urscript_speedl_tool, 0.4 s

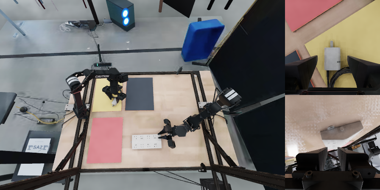R 117 881 99, -82 54 -20, 5 -28 -96, 21. L -221 880 362, -13 88 -46, -87 12 48, 61. Camera 929, 0 91 42, 100 0 0

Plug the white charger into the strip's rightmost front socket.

speedl(in_tool([0.000, 0.000, 0.000, 0.00, 0.00, 0.00]), a=5) # right
rq_move(191) # right
speedl(in_tool([-0.026, 0.007, 0.047, 0.00, 0.00, 0.00]), a=5) # left
rq_move(57) # left
